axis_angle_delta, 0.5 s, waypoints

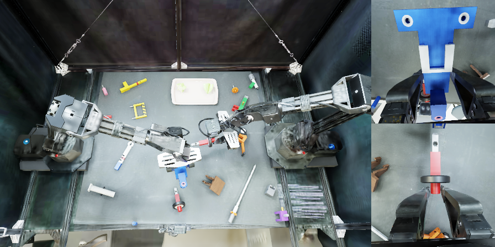R 9 -141 91, -10 46 -88, 97 22 1, 16. L -100 -1 83, 0 0 -100, 18 -98 1, 44. Camera -319 -5 974, 41 -2 -91, -2 -100 2

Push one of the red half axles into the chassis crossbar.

right position: -0.3 0.8 -0.4; rotation: 0.05 0.14 -0.99 1.1; gripper: 0.0
left position: 0.0 0.0 0.0; rotation: 0.80 0.44 -0.41 0.7; gripper: 0.0
